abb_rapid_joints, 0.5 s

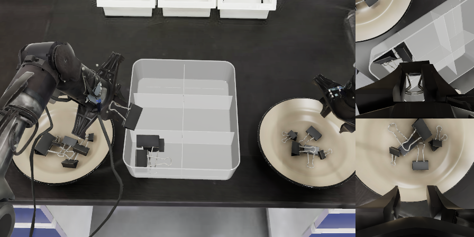R joints -1 124 -107 0 67 49, 482 -311 105, 22 -4 -97, 74 66 14, 35. L joints -12 117 -107 -19 67 -69, 459 142 163, 25 -35 -90, 83 -40 38, 18. Camera 3 18 853, 53 1 -84, 2 -100 1
T_ROB_R: MoveAbsJ [-0.6,123.9,-107.4,-0.4,67.4,48.5], vmax, fine, tool0;
T_ROB_R: g_MoveTo 34.8;
T_ROB_L: MoveAbsJ [-12.1,117.0,-107.2,-18.7,67.4,-69.0], vmax, fine, tool0;
T_ROB_L: g_MoveTo 17.9;

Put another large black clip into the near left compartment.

T_ROB_R: g_MoveTo 34.4;
T_ROB_L: MoveAbsJ [-16.0,117.5,-97.0,-33.2,55.8,-50.8], vmax, fine, tool0;
T_ROB_L: g_MoveTo 0.0;
